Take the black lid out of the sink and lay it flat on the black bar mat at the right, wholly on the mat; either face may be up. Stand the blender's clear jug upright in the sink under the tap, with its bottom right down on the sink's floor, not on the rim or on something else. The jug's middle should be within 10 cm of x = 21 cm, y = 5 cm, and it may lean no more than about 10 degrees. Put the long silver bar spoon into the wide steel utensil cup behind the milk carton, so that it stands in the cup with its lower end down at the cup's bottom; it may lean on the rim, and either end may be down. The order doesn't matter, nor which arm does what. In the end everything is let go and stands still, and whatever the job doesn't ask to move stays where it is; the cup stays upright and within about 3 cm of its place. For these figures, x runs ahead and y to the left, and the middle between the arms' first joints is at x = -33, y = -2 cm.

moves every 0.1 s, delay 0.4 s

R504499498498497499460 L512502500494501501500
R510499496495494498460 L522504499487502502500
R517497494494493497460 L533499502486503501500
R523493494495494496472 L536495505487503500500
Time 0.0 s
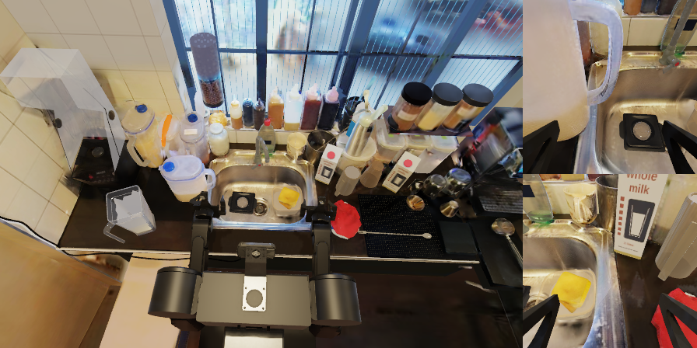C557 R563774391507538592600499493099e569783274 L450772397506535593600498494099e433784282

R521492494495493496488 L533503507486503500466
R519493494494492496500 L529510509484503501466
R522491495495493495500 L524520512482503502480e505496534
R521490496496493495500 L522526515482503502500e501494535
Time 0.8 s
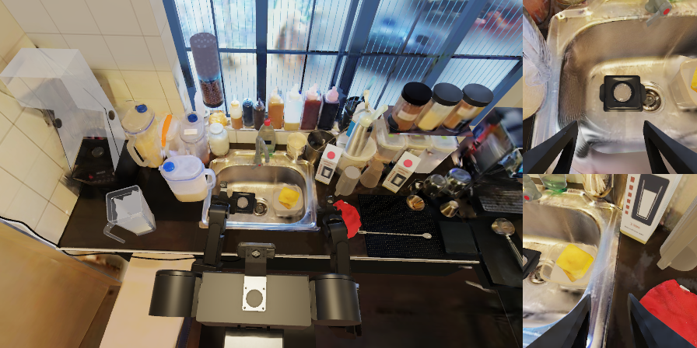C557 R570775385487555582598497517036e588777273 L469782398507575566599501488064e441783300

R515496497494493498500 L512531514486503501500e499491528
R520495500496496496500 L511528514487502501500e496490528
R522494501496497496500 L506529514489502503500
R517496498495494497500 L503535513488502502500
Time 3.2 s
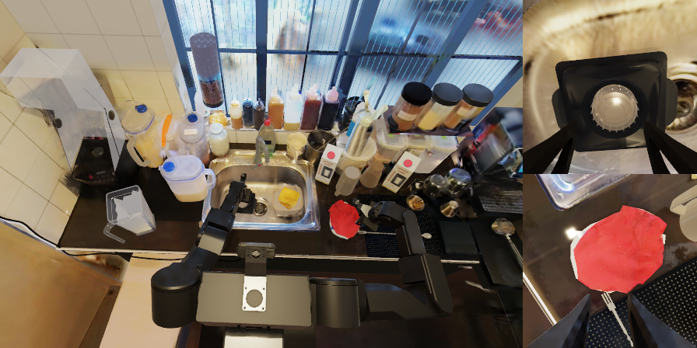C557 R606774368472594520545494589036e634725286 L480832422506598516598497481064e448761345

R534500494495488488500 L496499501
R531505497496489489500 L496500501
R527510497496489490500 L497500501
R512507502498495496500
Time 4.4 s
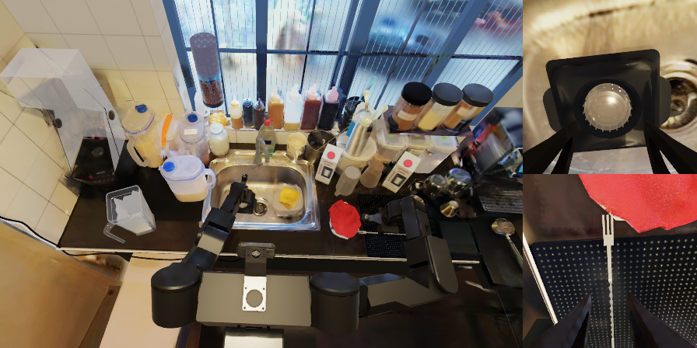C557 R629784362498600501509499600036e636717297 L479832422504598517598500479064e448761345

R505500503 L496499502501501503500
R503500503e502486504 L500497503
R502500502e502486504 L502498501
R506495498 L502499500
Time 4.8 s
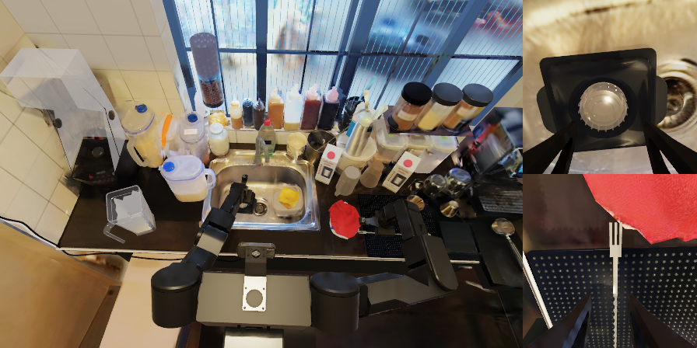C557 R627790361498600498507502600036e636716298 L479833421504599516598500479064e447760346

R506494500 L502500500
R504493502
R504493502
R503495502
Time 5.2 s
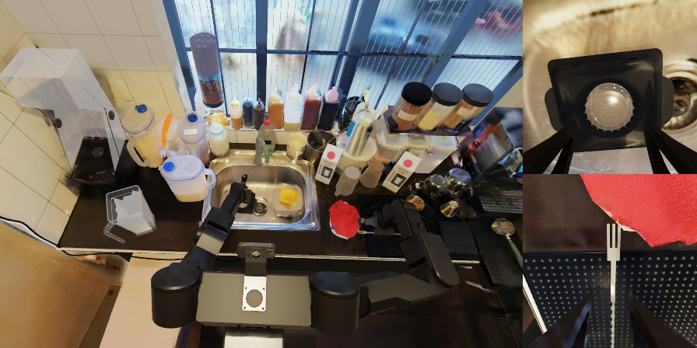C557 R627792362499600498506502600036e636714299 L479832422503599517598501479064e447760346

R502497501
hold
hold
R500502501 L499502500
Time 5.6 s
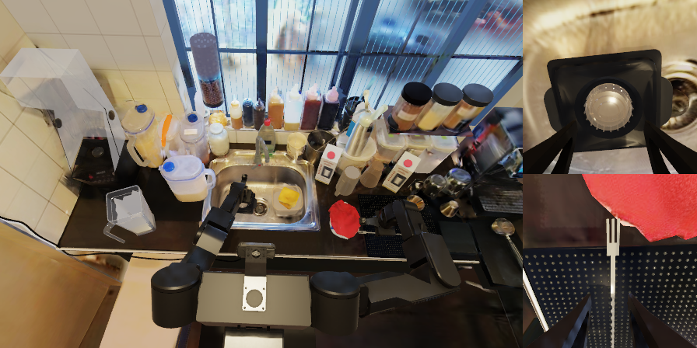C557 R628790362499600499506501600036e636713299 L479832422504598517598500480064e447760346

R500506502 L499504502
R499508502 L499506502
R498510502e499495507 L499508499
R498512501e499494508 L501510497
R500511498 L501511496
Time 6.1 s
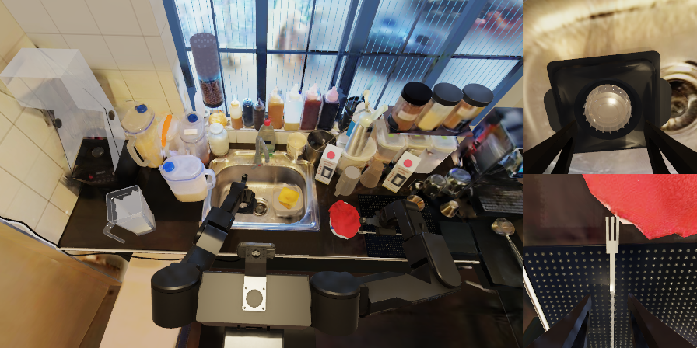C557 R628790362499600500506500600036e636712300 L479832424504598519598500480064e447759347

R503511497 L502510496
R504511497 L505510496
R502513497 L507507496
R501515496e498499506 L510504495
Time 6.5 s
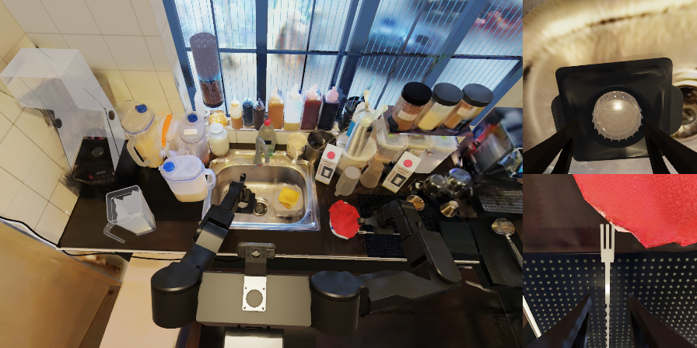C557 R626793363498600501505500600036e636711301 L476834424502598519598501481064e447757349

R501512496e499497506 L512502496
R500509497 L511502496
R501507500 L511502496
R501510499 L511502496
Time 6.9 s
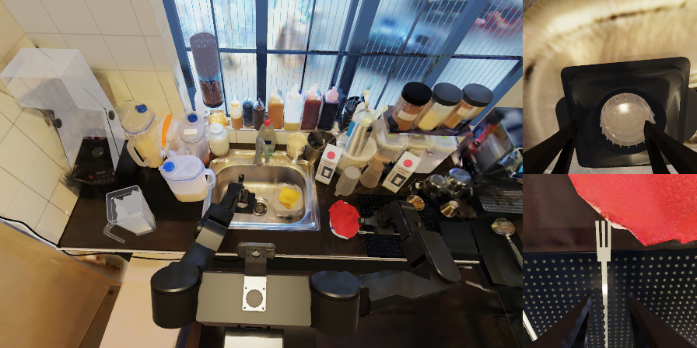C557 R627796364499600501505499600036e636711302 L475836424502598518598502481064e447756350

R500512498 L509502496
R501513497 L504502497
R500500500500500500500 L500500500
R500500500 L500500500
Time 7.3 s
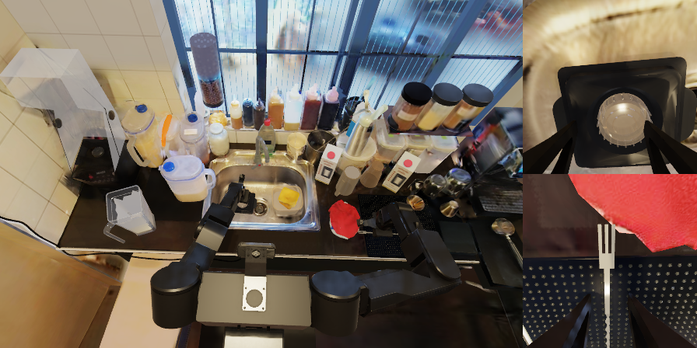C557 R627797363499600501505499600036e635711303 L477836424502598518598501481064e448756350

R499502499
R500503499 L501499501
R500503499500500500464 L501499501
R500503499500500500464 L501499501
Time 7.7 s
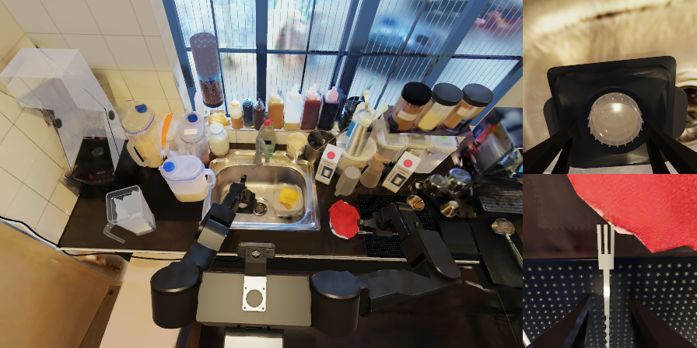C557 R627797363498600501505499600036e635711303 L477837423503598518598501480064e449756350

R500503499499500500479
R500503498 L501498501
R500503499 L501498502
R499503499 L501498502
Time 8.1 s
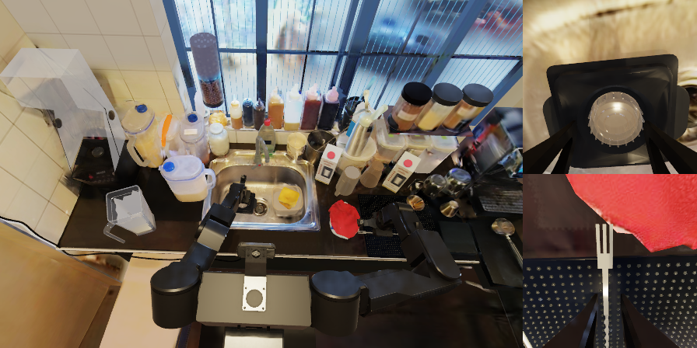C557 R627797364498600502505498600004e636711303 L477837423503598517598501480064e449756350

R499494499 L501502501
R500484499 L500506500
R501475499 L500509498
R506470500 L499508498
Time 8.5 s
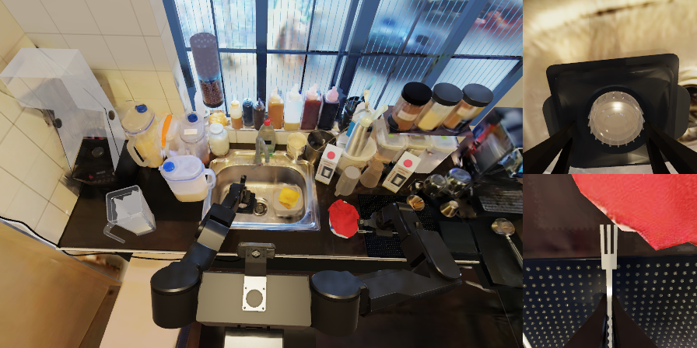C557 R627797364498600502505498600004e636710303 L478837424503598517598501480064e449755350

R509471499 L498507497
R507477499 L498506498
R503481501e503483495 L498505497
R502483501e503483497 L497505497
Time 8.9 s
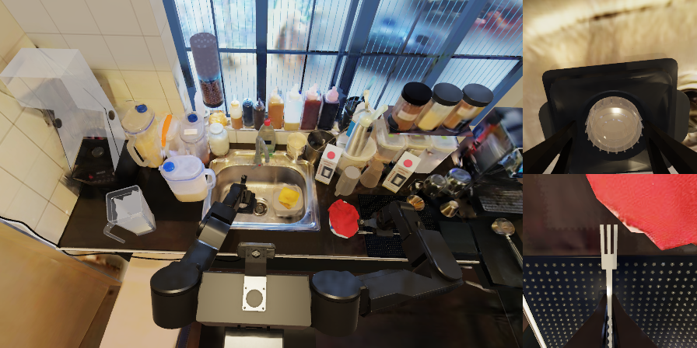C557 R628792361498600499505501600004e636708301 L478839424503598518598501480064e451753352

R505485498 L497505497
R503490496 L496505496e500498502
R501490499 L496505497
R501488499 L497505497
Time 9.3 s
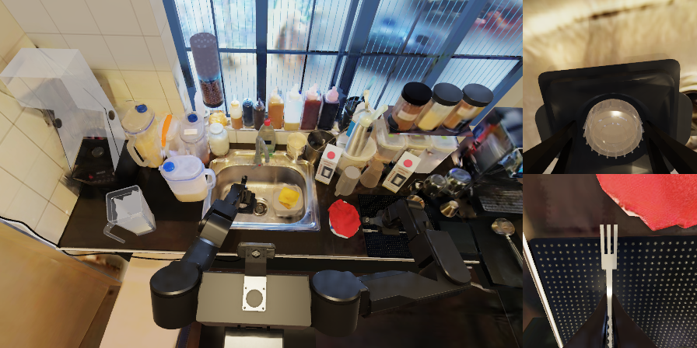C557 R630785361499600500505500600004e637704299 L479839425503598519598501479064e452750354

R502487499 L495504497
R502490500 L495505496
R501493501e501492499 L495504497
R499495502e500493500 L495504496
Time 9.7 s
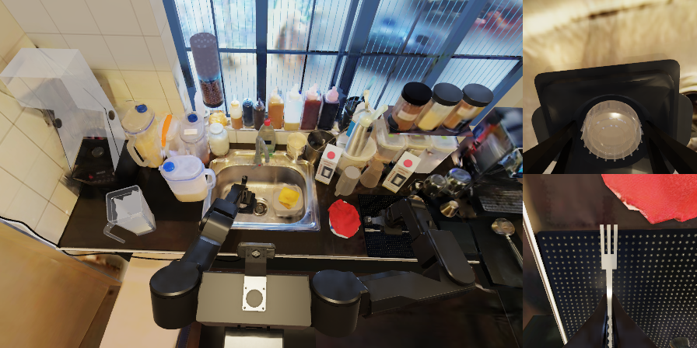C557 R630783360498600500505500600004e638701298 L479840425503598518598501479064e453749356

R501495500 L495504496
R500496499 L496504497
R500496500 L497502499
R500497501 L497502498
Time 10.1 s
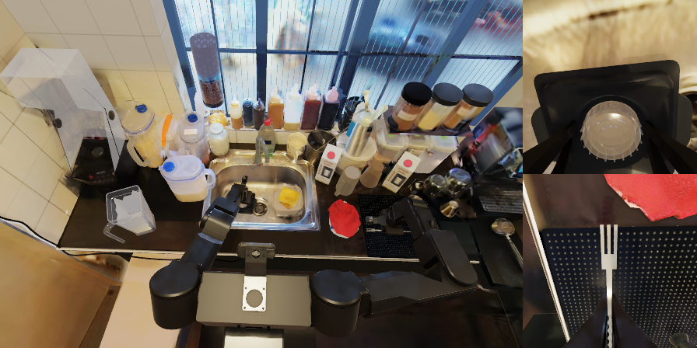C557 R631781360499600500505500600004e638700297 L479840425503598518598501479064e454747357

R500498501 L497503498
L497502499
L498502499
L498502499
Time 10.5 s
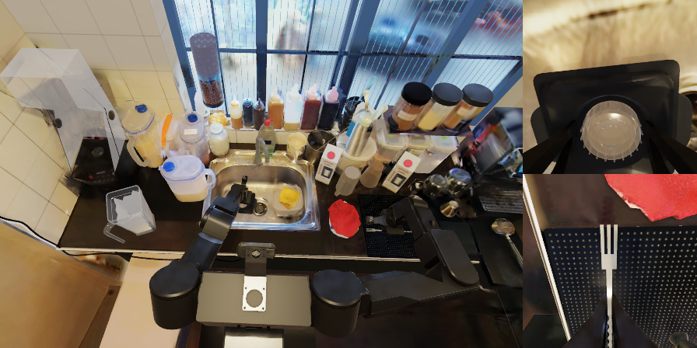C557 R631781359498600500505500600004e638699297 L479840425503598518598500479064e454747357

L498502499e498504497
L498502499e498504497
L499502498e498504497
L499502498500500500460
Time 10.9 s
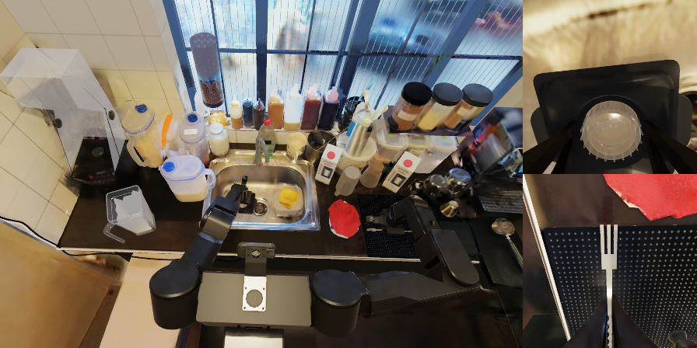C557 R631780360498600501505499600004e638699297 L479840425503598518598500479064e454747357

L500501499500500500460
L499500501501500500460e501498502
L499500500501500500460e501496503
L495503498501507506460
L496502499501505504490
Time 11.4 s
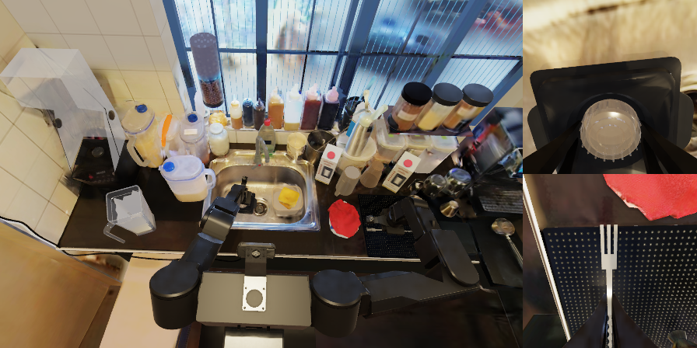C557 R631780360498600501505499600004e638699297 L479841424503598518598500480054e454747357

L496500500
L497499500
L497499500
L497495502e493521484
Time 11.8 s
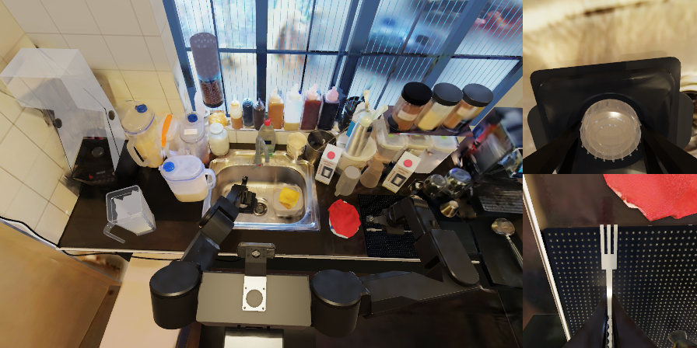C557 R631780360498600501505499600004e638699297 L480840424505598518598499480054e454746357

L497493502e493524482
L506489501500492492490e491523481
L504483506503498498490
L501473513505501500490
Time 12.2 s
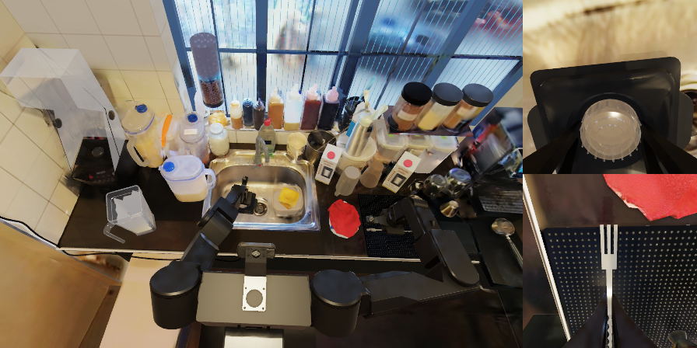C557 R631780360498600501505499600004e638699297 L478840424500598518597504476054e452751354

L500466516506501500490
L500469519507501500490
L501481515506501500490
L500490508
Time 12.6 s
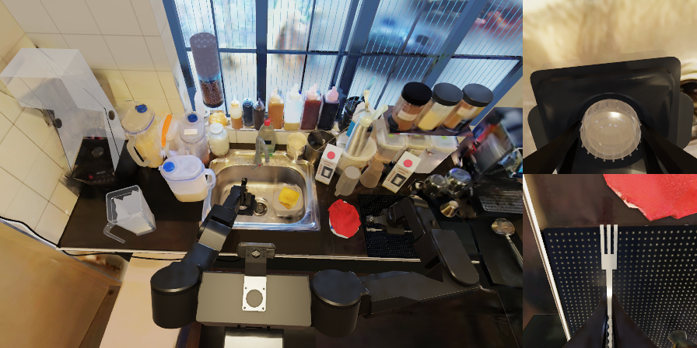C557 R631780360498600501505499600004e638699297 L479839420504599514598499481054e449757349

L500493505
L500492506
L500491507
L499494505
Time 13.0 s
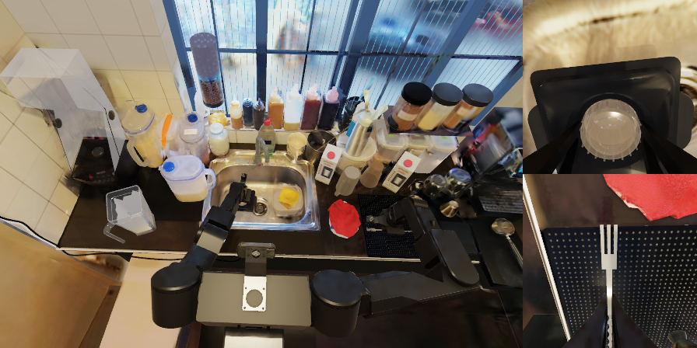C557 R631780360498600501505499600004e638699297 L479833423505598519598499481054e448759347

L499497503
L499498502
L500497502
L501497502
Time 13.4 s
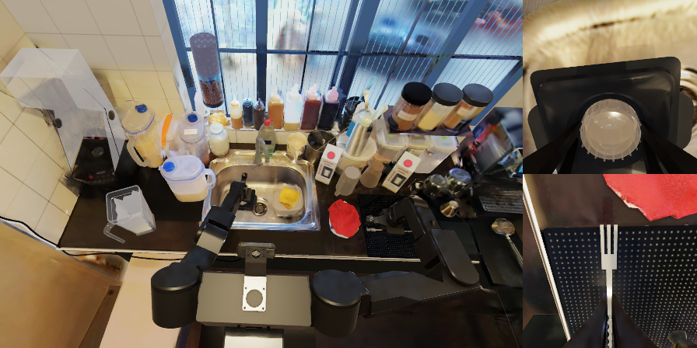C557 R631780360498600501505499600004e638699297 L479832424504598520598500480054e447759347

L500499502
hold
hold
R492488506502505503497 L500494497
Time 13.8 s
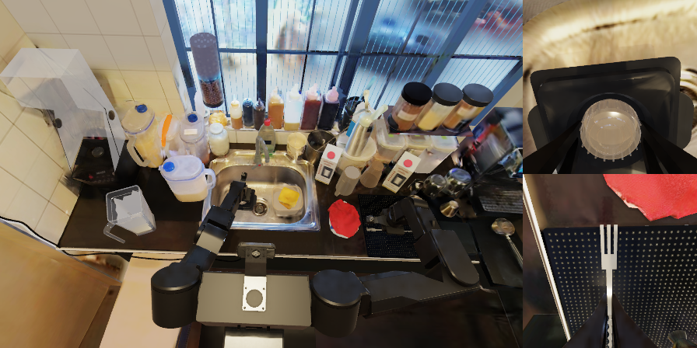C557 R631780360498600501505499600004e638699297 L479831425504598521598500480054e447759347

R484477511504509505497 L500487493
R492478513505507503497 L501487495501501500490
R491476512505508504497 L502490493
R486474513505510505497 L503491491
R486473513506509505497 L502489493
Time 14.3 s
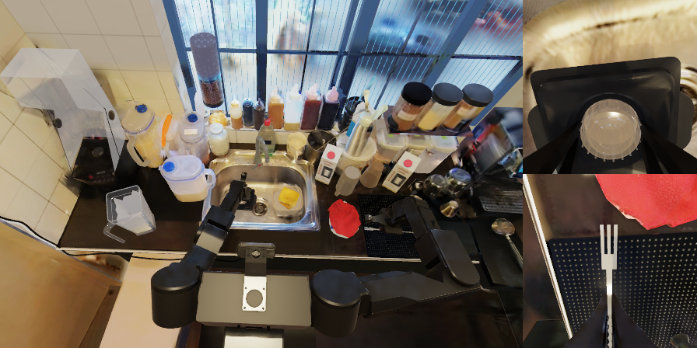C557 R626776362493600503512498599004e639697296 L478828424504598520598500480054e446760345

R481471512505510506497 L500483489500500500490
R477466514506512507497 L500475486
R473461518508512508497 L501468486501501500490
R472461516507513508497 L502463486e485506489
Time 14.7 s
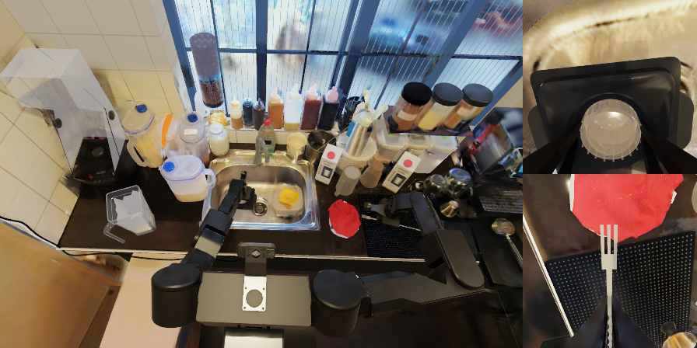C557 R621766367486598512526492596004e639695295 L479824422504598519598500480054e444763342

R472462516508512508497 L502461488e485503493
R469461517508511509497 L502459490503502499490
R468460518509511509497 L503463491
R467458522512511508497 L504467491
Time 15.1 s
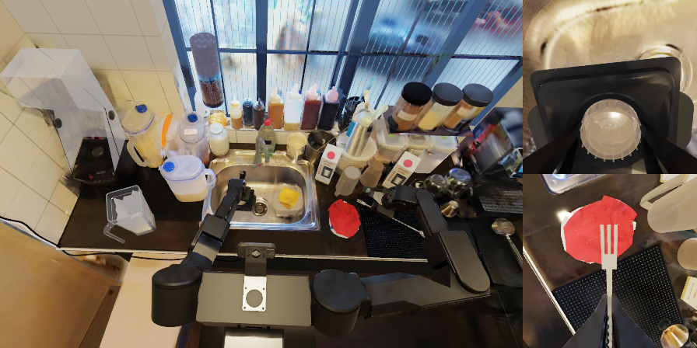C557 R611751375479594525548488587004e639692292 L478814415503599515598500481054e440766338

R463460522512510508497 L496468494503502504490
R459462524513508507497 L493463500505503505490
R459467523513505506497 L503470498504503501490
R459474521511502505497 L507480494503504501490e487475515
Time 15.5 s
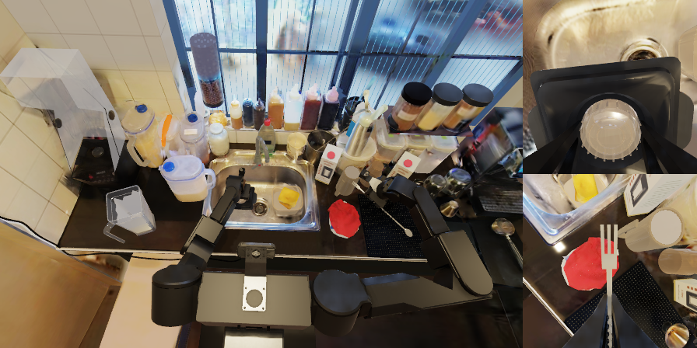C557 R602736383475587542567485573004e639691291 L480801409508599513598495482054e431762340

R466478519510503504497 L507488492e490480511
R467477521512504504497 L501486495502503502490
R465476522513503504497 L503483496
R463478520511501503497 L506485494501502499490e493483509
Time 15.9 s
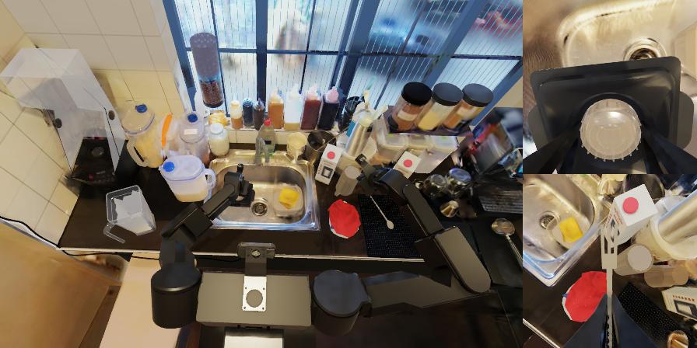C557 R590723392477577559579480557004e639692296 L479790407504599515598499480054e419748350

R464479521512502503497e489516532 L507484492501504500490
R464479523513503503497e487518534 L505482492502503501490
R464485519511502504497 L506484491502503500490
R464493519510501502497 L510487488502505500490
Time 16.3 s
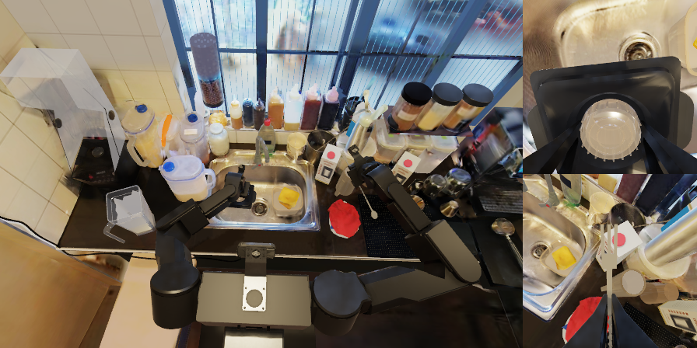C557 R582715401481566573585474546004e636695304 L480786404504599515598499478054e416742353

R465494521511502502497 L515492482501506499490e499486507
R465496519509502502497 L516494481500507500490e501486508
R463496519509501502497 L517493482502508501490
R464493521511502502497 L519494480502508499490
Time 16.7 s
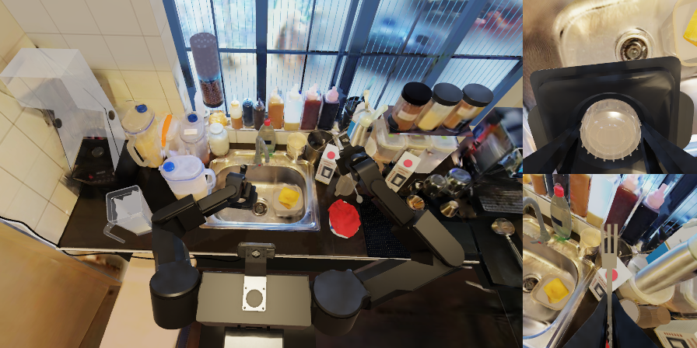C557 R574706409485552584589469534004e633698314 L481781401504599517597500476054e415736356

R467494521510502502497 L521495479501508499490
R466495521509502502497 L524498474500509499490e510488510
R472492525511505502497 L528499472501510499490e513486513
R471492524510504502497e469514532 L528496473502512500490
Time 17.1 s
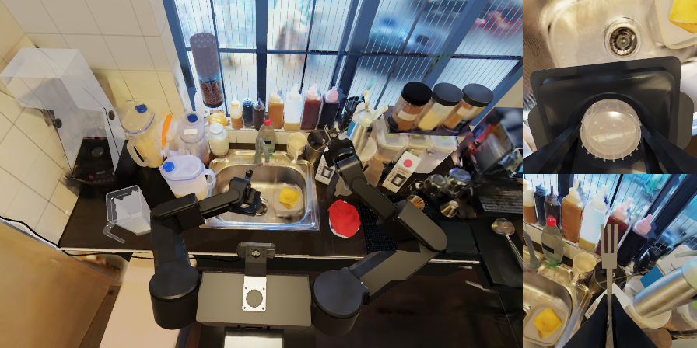C557 R564701418491536593591466523004e626702326 L486779393505599516594500467054e415732358

R470492525509503502497e467514531 L533496474502511498490
R473492528510504503497 L534498471501512498490e523494512
R476495530509505503497 L534499468500512498490e524491513
R483502534507504503497 L528496474501511499490
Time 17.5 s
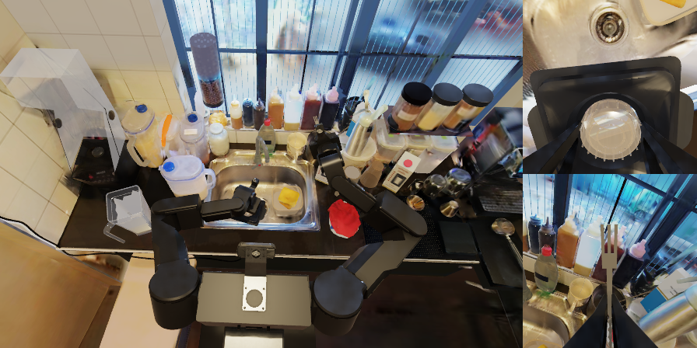C557 R554696426495521598592464512004e617706338 L492780383505599514591501458054e418729361

R489504539507503502497 L526496479502509498490
R497505542506505503497 L524497480502508499490
R504512541503504503497 L522499481501508499490e522489510
R508516538501501502497 L522499483501507498490e521487511
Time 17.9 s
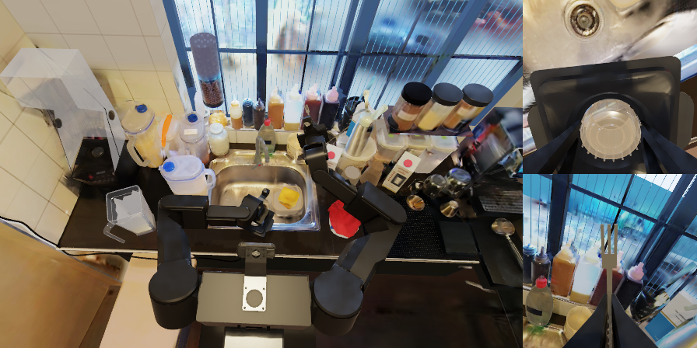C557 R546692436499505600594466503004e607709347 L500781372507599513585501447054e425727364

R516518537499502503497 L518497487502507499490
R514516525498503503497e490513503 L515498490501505498490
R507526520498501502497e489519502 L516502487500505498490
R504534519 L518506483500505498490e520497505
